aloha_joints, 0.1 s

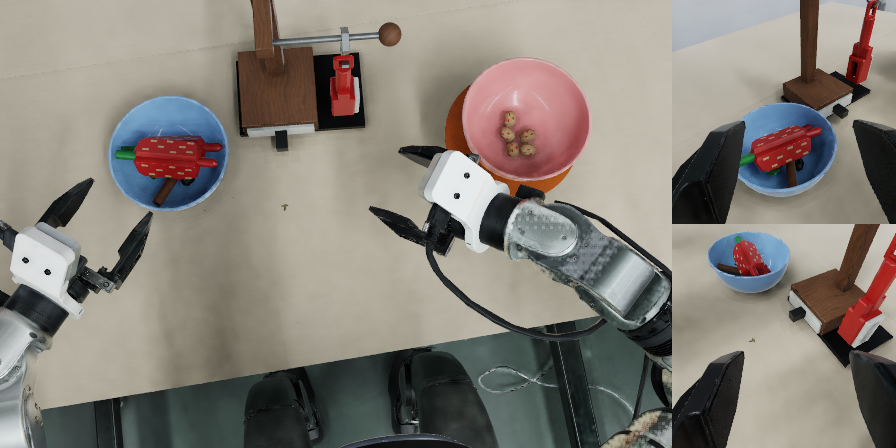R joints -43 -62 22 -27 66 43 12, 305 -51 137, 51 73 -45, 83 -56 3, 59. L joints -2 59 28 -16 -49 29 -40, 312 216 161, 79 -57 -23, -59 -80 -6, 60. Camera 146 27 816, 19 -2 -98, -12 -99 0
[-0.029, 1.034, 0.481, -0.282, -0.856, 0.513, -0.702, 0.73, -0.744, -1.078, 0.380, -0.463, 1.153, 0.750, 0.210, 0.73]

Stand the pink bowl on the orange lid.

[-0.029, 1.034, 0.481, -0.282, -0.856, 0.513, -0.702, 0.73, -0.740, -1.079, 0.383, -0.472, 1.151, 0.748, 0.216, 0.74]
